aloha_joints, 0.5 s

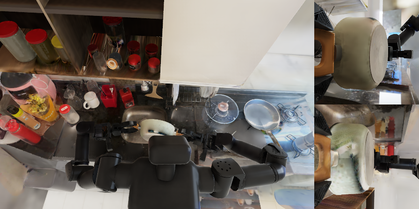R joints -61 -77 102 -113 50 -21 -41, 306 -88 194, 26 97 0, -2 0 100, 83. L joints -4 38 10 -84 -71 -89 19, 340 163 192, 22 -97 0, 0 0 -100, 84. Camera -107 37 1271, 49 1 -87, 5 -100 2
[-0.063, 0.671, 0.175, -1.470, -1.232, -1.561, 0.323, 0.82, -1.062, -1.346, 1.779, -1.980, 0.867, -0.375, -0.710, 0.81]

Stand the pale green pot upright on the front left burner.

[-0.347, 0.765, -0.221, -1.580, -1.797, -1.411, 1.003, 0.41, -1.172, -1.338, 1.728, -1.802, 1.177, -0.554, -0.959, 0.40]
